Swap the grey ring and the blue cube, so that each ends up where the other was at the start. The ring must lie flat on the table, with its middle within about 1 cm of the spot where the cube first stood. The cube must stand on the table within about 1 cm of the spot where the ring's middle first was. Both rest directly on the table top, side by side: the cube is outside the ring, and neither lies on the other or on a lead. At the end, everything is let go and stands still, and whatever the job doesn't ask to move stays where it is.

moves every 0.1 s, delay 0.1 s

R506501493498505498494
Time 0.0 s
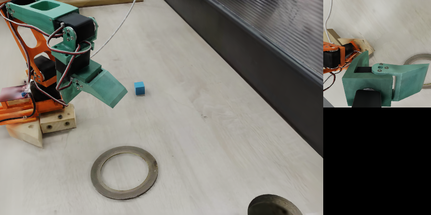C539 R471572348476596516413471541084

R513503486496508497494
R522505475494512494482
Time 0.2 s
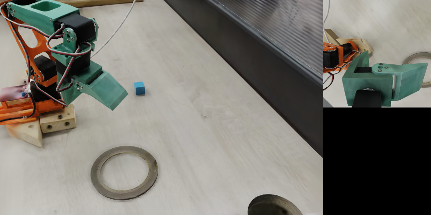C539 R473573345479597515415475546079

R528506467492513491485
R530507464491512491476
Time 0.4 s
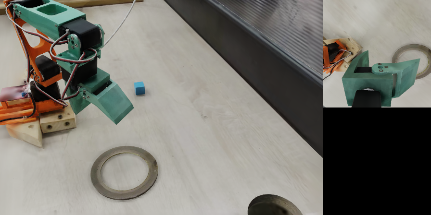C539 R479574338488599510419484556066

R532509462491511490483
R529512467492508492483
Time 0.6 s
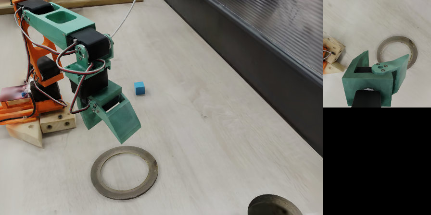C539 R486575330496600504423495563052

R524514472493506493490
R516515479495505495494
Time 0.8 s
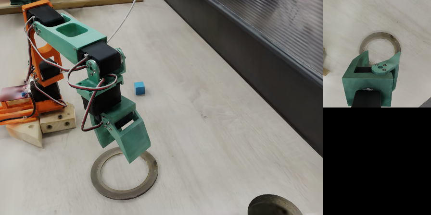C539 R491578324502600498425502566044

R511517483497505496500
R508514490498502498500
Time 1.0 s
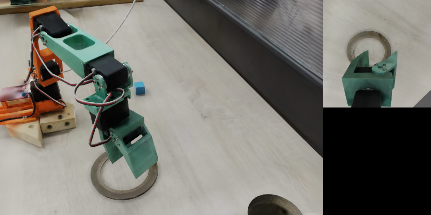C539 R494581320505600495428507569043

R507509496
R504504499
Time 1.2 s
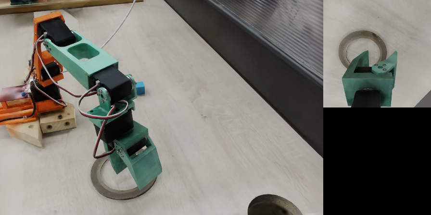C539 R495583319506600494428508569043

R501502501
hold
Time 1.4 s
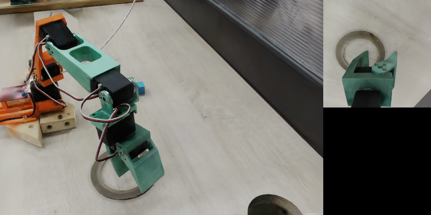C539 R495583318506600494428508569043

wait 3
R501503501
R501505501
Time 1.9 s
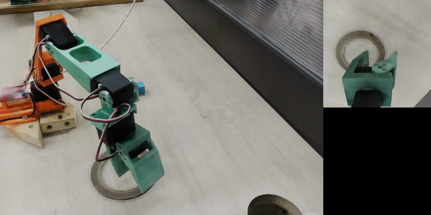C539 R495583318506600494429509570043

R500506501
R500505501
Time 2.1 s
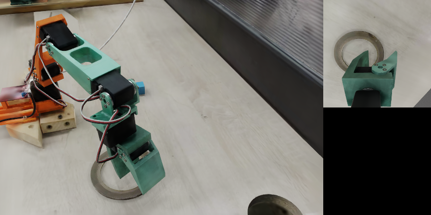C539 R496584318507599493429510570043

R499506502
R500506502
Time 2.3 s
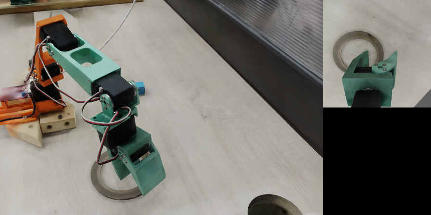C539 R496584318507599493429510570043

R500507502
R500506502
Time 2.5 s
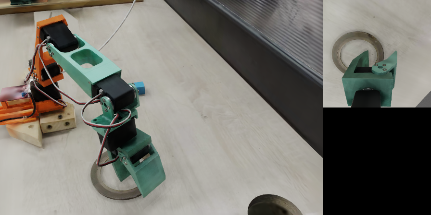C539 R496586318507599493429510570043

R500506503
R500506502
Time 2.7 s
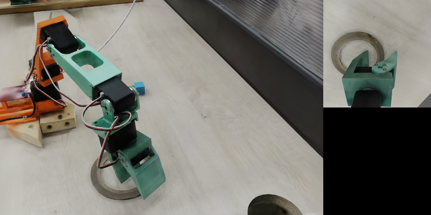C539 R496586318507599493429510570043

R500507502
R500506502
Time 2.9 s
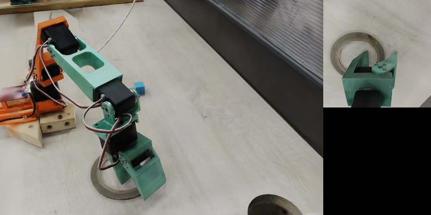C539 R496588318507599493429510570043

R499506502
R499507502
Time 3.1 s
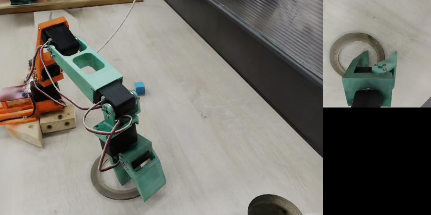C539 R496588318508599492429511570043

R500500500500500500500
R500500500
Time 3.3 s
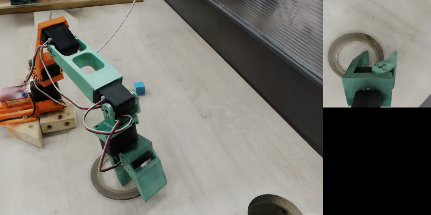C539 R496588318509599491429512570043

R499502501
R499502501
R501503500501500501492
R503503498502500502492
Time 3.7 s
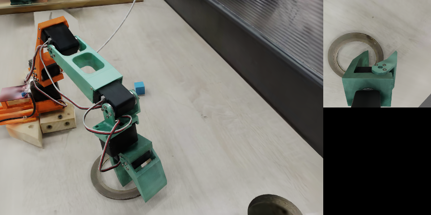C539 R497588317509599491429513569040

R503504498503500503488
R503504498503500503492
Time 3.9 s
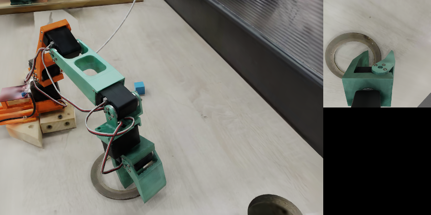C539 R498588316508599492429512570033

R501504500503500503467
R499504501502500502470
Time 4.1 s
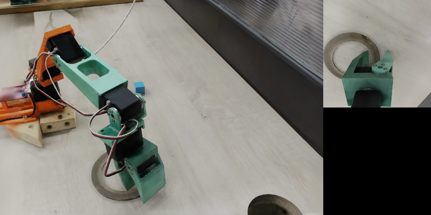C539 R498588316508599493429511570018

R498503502502500502483
R498503502502499502484
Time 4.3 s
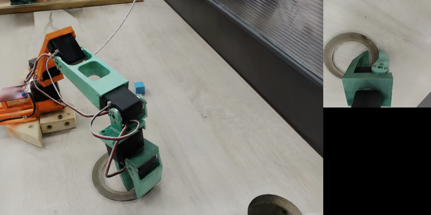C539 R498588316508599492429511570017

R499503502501499501484
R498504503502500502484
R498503502
R499502502
R499493502
R499484502
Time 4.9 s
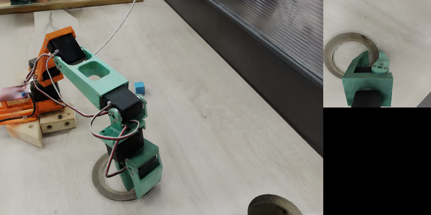C539 R498587316506600494429508570017

R501478518500492500490
R503476534499485499490
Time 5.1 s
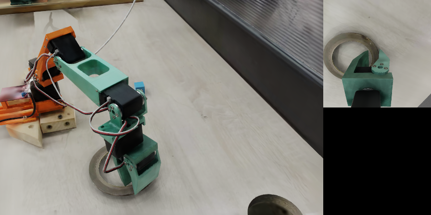C539 R498583319505600495427507568017

R504485550499477499490
R503495557499472499490
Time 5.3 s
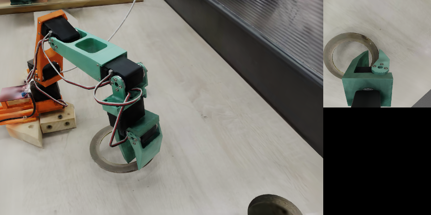C539 R498580326507600495420508559017

R502499560500467500490
R503498559500465499490
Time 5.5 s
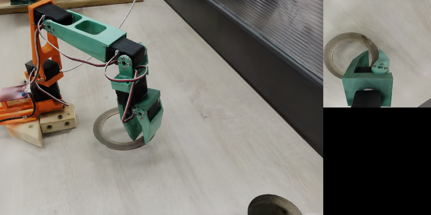C539 R499580342508600497407508535017

R503499559500464498490
R503499559500462498490
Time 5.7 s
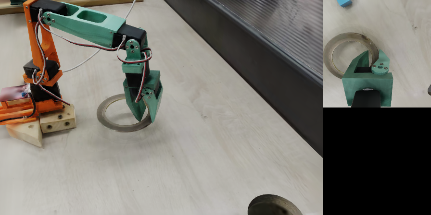C539 R500580354509600500401509508017

R502501555500466498490
R502503551500470499490
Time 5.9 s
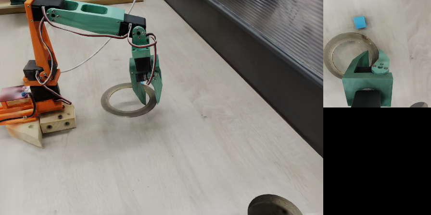C539 R500580366510599502402510482017

R502504542500476499490
R502503534500482499490
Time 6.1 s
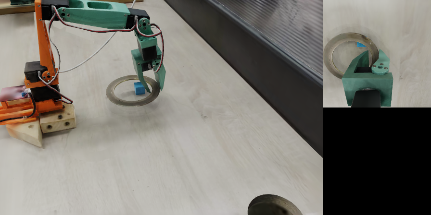C539 R501580375511599504407512465017

R500503526500487500490
R499502520500490500490
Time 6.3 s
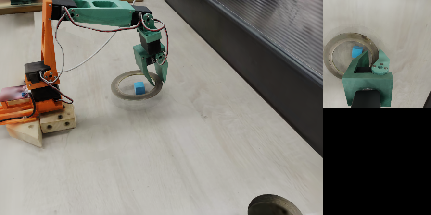C539 R502581381512599506411513456017

R499501509499495501490
R500500501
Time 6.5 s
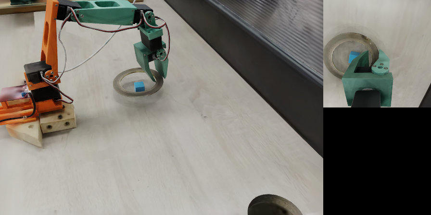C539 R502581383512599506413513453017

hold
hold
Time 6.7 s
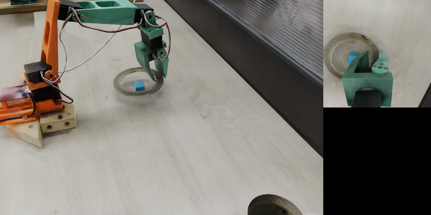C539 R502581384512599506413513453017

hold
hold
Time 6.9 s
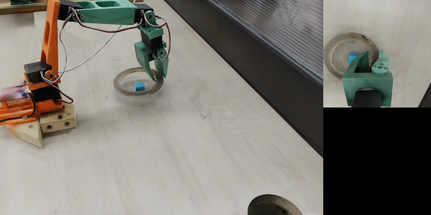C539 R502581383511599506413513453017

hold
hold
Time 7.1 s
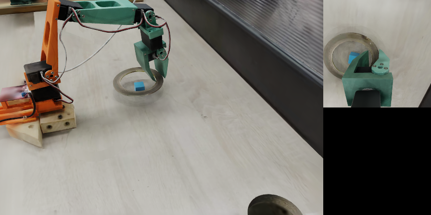C539 R502581383511599506413513453017

R499505499
R499509499
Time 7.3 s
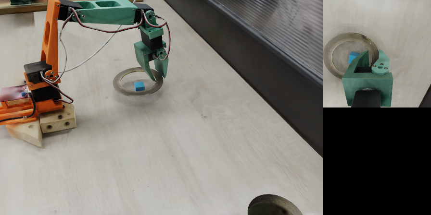C539 R502581383511599506413513453017

R499513499
R499515499
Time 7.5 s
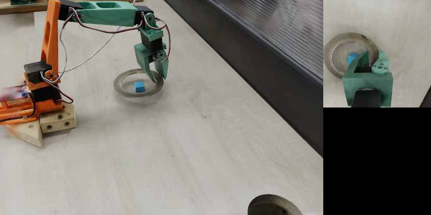C539 R502584383512599506413513453017

R499511499
R499508499
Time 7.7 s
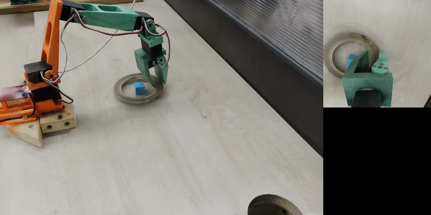C539 R502586383511599506413513453017

R500505499500500500514
R500502499500500500508
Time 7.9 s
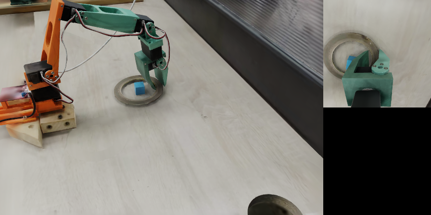C539 R502587383511599506413513453018

R500501499500500500506
hold
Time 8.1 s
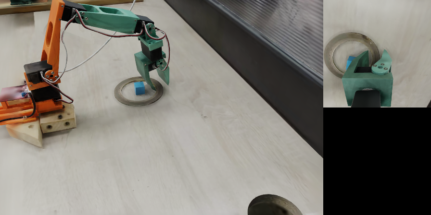C539 R502587383511599506413513453025

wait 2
R499492499
R499482499
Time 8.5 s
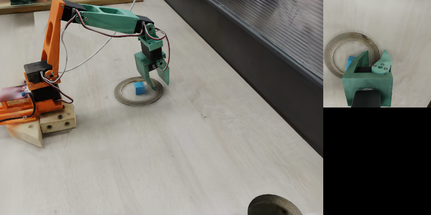C539 R501587383510599506413512453025

R491479496501507500506
R483480493502513499506
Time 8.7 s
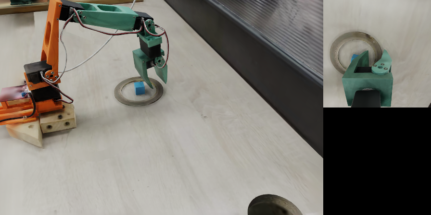C539 R500582382511599506411513456026

R479491489501514501511
R480498488501515501508
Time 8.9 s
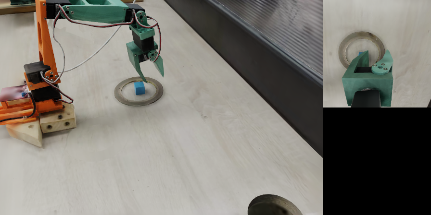C539 R496580380509599505406511466032

R486501492501511500508
R492502496501506499500
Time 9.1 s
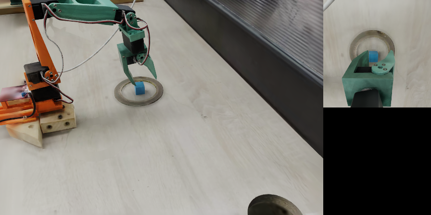C539 R492581377509599505404510475038

R496501498
hold
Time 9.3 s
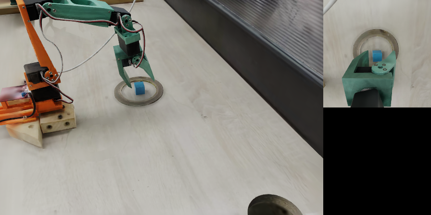C539 R491581377509600505403509477040

hold
hold
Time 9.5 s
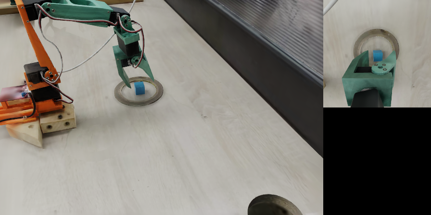C539 R491581377509599505403510477040

hold
R500504501
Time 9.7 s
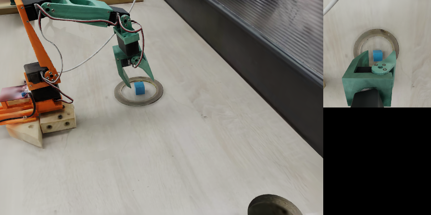C539 R491581377509599505403510477040

R500509502
R500512501
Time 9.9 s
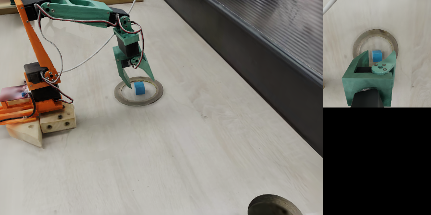C539 R492582377512599506403513478040

R500514501
R501511500499500501492
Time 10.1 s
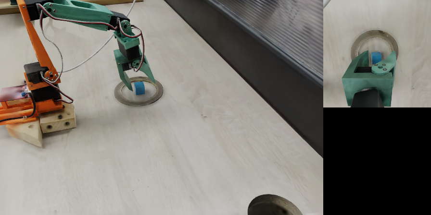C539 R492585378512599507403513478040

R502507499499501501492
R503504500499501501484
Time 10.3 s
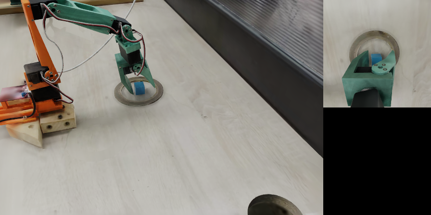C539 R492586378511599506403512478034

R504502502500500501488
R503501501500500500471
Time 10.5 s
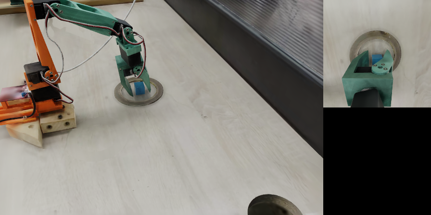C539 R492587378510599505403511478027

R501500500500500500476
R500501500500500501482
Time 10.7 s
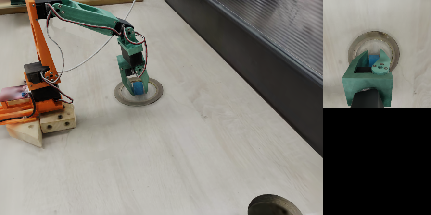C539 R493587378510599506403511478019

R500501500500500501482
R500501500500500501482
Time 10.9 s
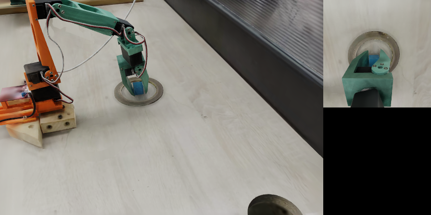C539 R493587378510599506403511478019

hold
hold
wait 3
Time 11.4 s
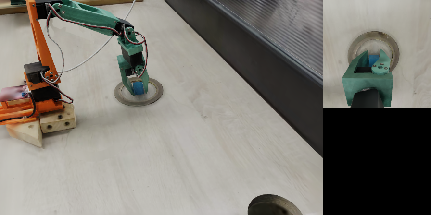C539 R493587378510599506403511478019

hold
R500491499
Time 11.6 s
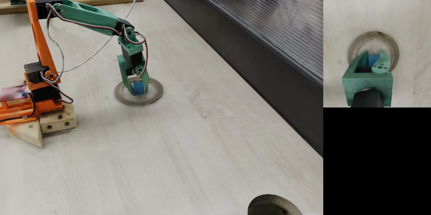C539 R493587378510599506403511478019

R500481499
R500478484501510499490
